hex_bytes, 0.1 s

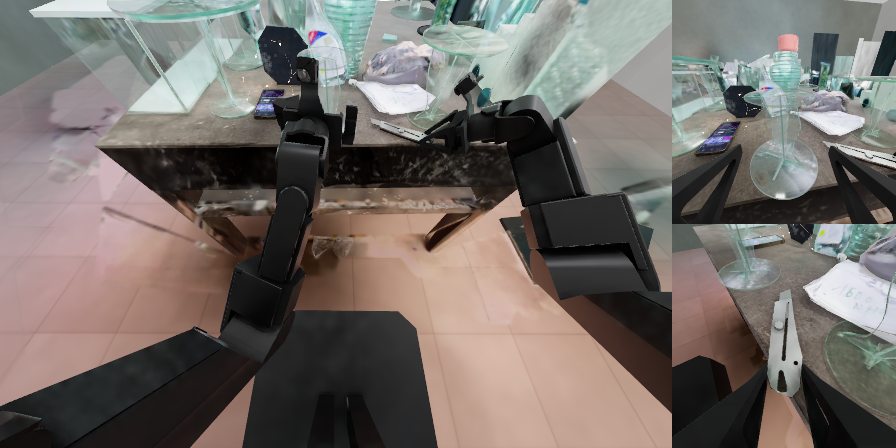R 234 297 430, -71 55 43, 52 0 86, 38. L -25 203 399, 15 -2 99, 99 1 -15, 99. Base. Camera 312, 1 86 51, 100 -1 0

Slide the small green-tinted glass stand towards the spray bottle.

82B7E77DA7F98067E0B8A81480F8C87F380882E01E800800800
